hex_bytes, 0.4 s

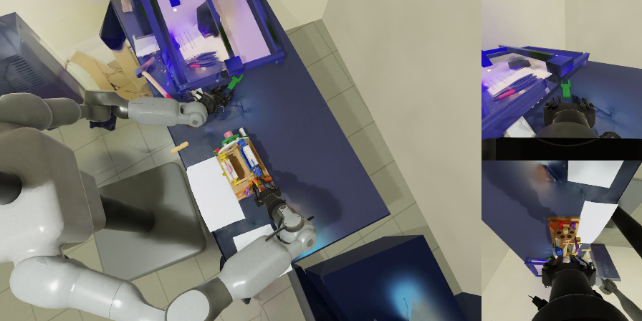R 59 1118 213, -32 70 63, -88 2 -47, 24. L -45 1332 684, 46 54 71, 83 3 -56, 38. Camera 1344, 0 97 25, 100 0 0

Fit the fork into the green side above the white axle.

800800800800800800BB68067F08157BD79C823FFF
